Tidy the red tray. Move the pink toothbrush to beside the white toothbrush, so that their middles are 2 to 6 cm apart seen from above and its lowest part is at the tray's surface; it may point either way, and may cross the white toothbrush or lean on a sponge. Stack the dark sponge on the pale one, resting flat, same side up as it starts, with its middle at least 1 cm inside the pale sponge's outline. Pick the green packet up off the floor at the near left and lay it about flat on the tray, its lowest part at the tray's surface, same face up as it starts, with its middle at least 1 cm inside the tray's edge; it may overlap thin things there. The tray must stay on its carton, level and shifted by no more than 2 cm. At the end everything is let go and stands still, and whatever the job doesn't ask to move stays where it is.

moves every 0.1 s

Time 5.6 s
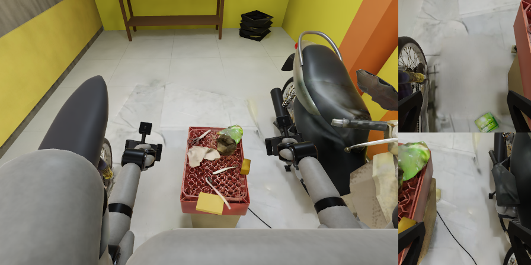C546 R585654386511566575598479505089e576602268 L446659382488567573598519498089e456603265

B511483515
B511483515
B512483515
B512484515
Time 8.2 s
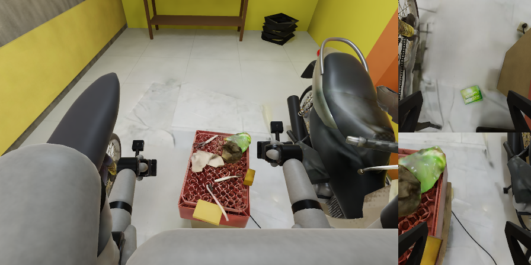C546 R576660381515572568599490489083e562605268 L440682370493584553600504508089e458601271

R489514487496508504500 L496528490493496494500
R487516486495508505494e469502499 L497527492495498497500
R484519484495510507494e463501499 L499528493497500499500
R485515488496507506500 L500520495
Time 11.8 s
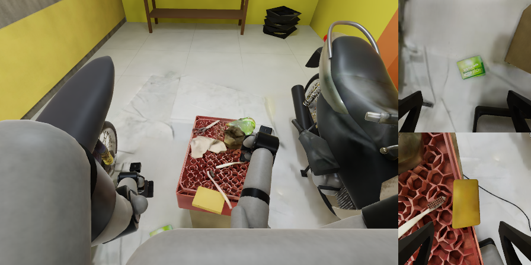C546 R557658365518588543592500461070e527600270 L436704354496594534599501510089e462592287

L502502500
hold
L502502499
hold
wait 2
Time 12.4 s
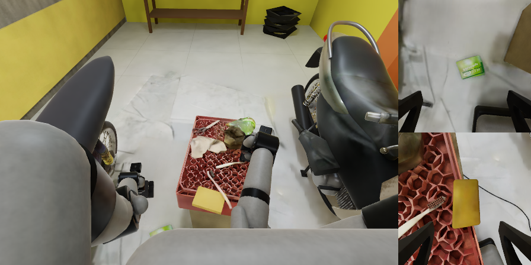C546 R557658365518588543592500461070e527600270 L436704354496594534599501510089e463592287

R501509504500499500485
R503517507501497500485
R503515506501498500492
R506510508
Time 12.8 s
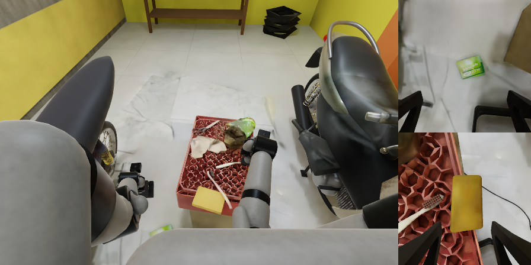C546 R557663365517589543593500463053e528600270 L436704354496594534599501510089e463592287

R504510511
R504511510
R502506507
R502504507
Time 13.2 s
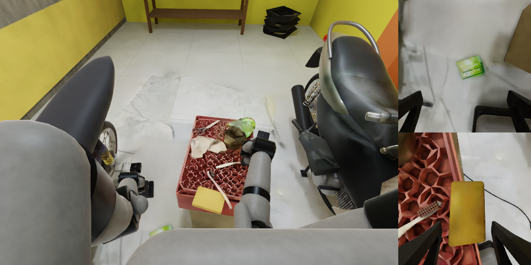C546 R558666367518589543593499463053e530599273 L436704354496594534599501510089e463592287

R502505507
R503507506
R502506507
R503505508
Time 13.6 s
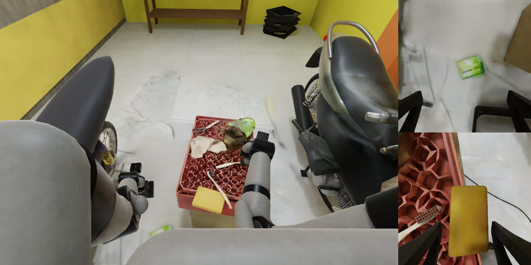C546 R558669369517589543593500463053e530598275 L436704354496594534599501510089e463592287

R503505507
R503503505501500500473
R503501503501500500473
R503500503501500500484
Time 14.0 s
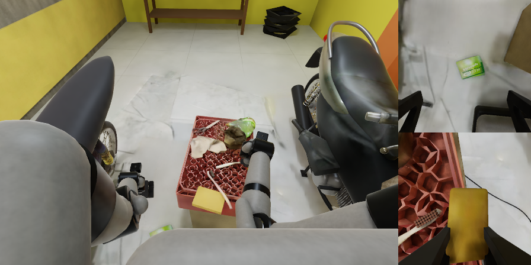C546 R558670370517589543593500463029e531598276 L436704354496594534599501510089e463592287

R503500503
R502500503
R502501503
R502501502
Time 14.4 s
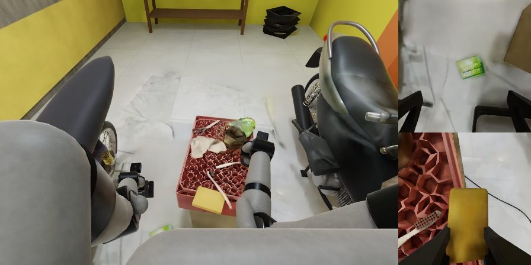C546 R559670370517588543593500463029e531598276 L436704354496594534599501510089e463592287

hold
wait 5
R499485498
R497470496
R491471495500493500500
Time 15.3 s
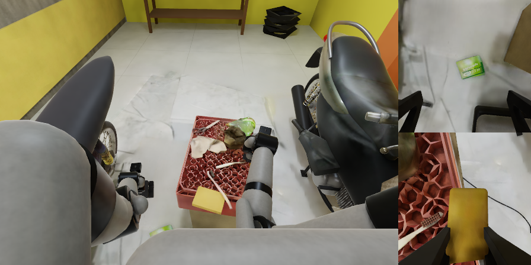C546 R559661371517587546594501465029e531599274 L436704354496594534599501510089e463592287

R486485490499486500500
R487498482497482499500
R489502480497481498500
R495501488498489498500e521512486 Le500501500
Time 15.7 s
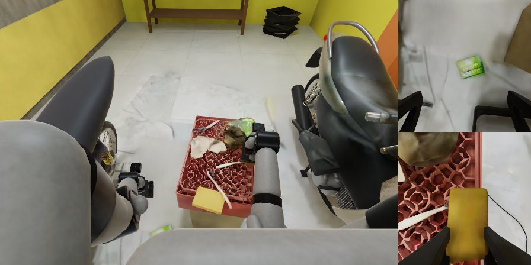C546 R553656368506587548599501487029e538604267 L436704354496594534599501510089e463592287

R499502494499497499500e511505495 Le500501500
R501503496e507503498 Le500501500
R494500492499492499500
R487496489499484499500
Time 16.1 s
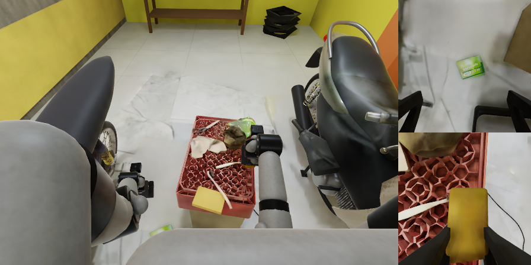C546 R551657366502588548600501495029e545606265 L436704354496594534599501510089e463592287

R482494488499480500500
R484496487499481499500
R483498485499481498500
R480499484499480499500
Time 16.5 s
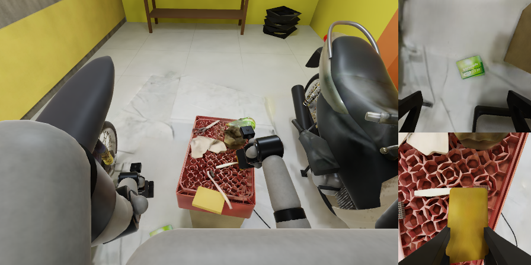C546 R543654361488588547597501523029e558608261 L436704354496594534599501510089e463592287

R480501483499480499500
R481502483500481499500
R479503483500481499500
R478503484500481499500
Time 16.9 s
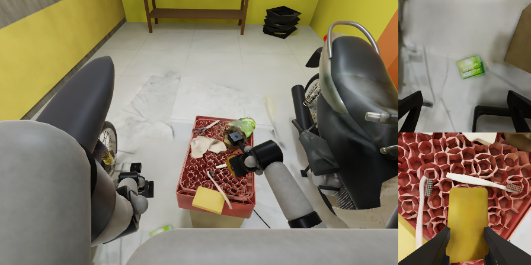C546 R534655355477588541588501548029e569606260 L436704354496594534599501510089e463592287

R478502485500481499500
R478502485500481499500
R478502484500480500500
R478502484501480500500
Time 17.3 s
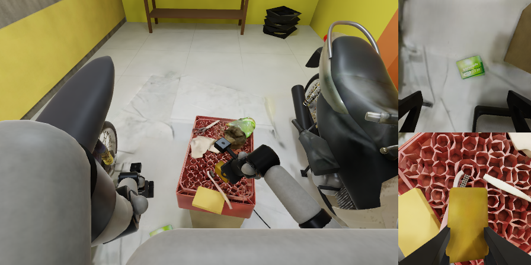C546 R524655349466588534571501570029e579602262 L436704354496594534599501510089e463592287

R480503484501481499500
R479504483500481499500
R480505485500481499500
R484505488501482498500
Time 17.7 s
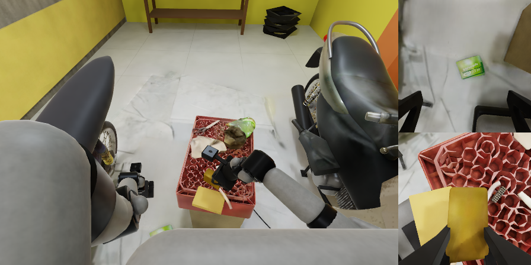C546 R515656342458587523550501587029e584598266 L436704354496594534599501510089e463592287

R491503493501489498500
R494505495500496499500
R493508495
R490510492500498500500
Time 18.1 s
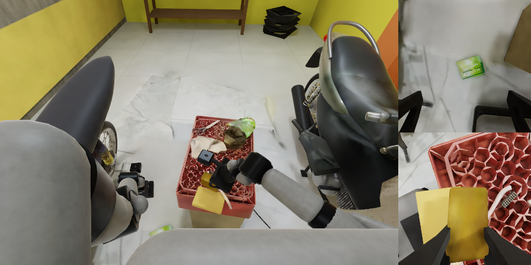C546 R513657341457588521544500590029e585596267 L436704354496594534599501510089e463592287

R490507494
R492507494
R492508494
R491507493
